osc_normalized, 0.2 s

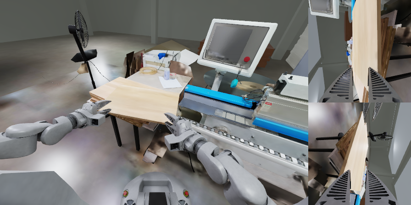R 251 -47 215, 88 38 -28, 26 11 96, 44. L 361 290 214, 89 -30 -33, -31 11 -94, 44. Base. Camera -225 26 665, 81 -1 -59, 0 -100 1

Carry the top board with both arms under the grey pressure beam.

[-0.006, -0.034, -0.020, 0.012, -0.058, -0.022, 0.23, -0.009, 0.131, 0.010, -0.021, -0.111, -0.051, 0.25, 0.000, 0.000, 0.000]
